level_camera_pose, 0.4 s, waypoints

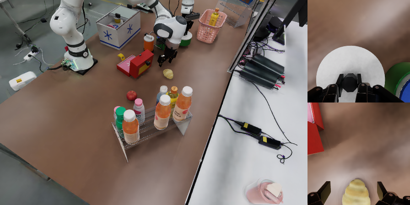R 122 811 936, -15 98 9, 80 7 59, 84. L 294 768 1273, 7 99 -11, -89 1 -46, 28. Camera 877, 4 81 59, 100 -5 0
R531703484485598509580507559084 L574692568507599489411501454028

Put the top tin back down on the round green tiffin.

R526704501465588532574505567084 L566670566506599488411500455000
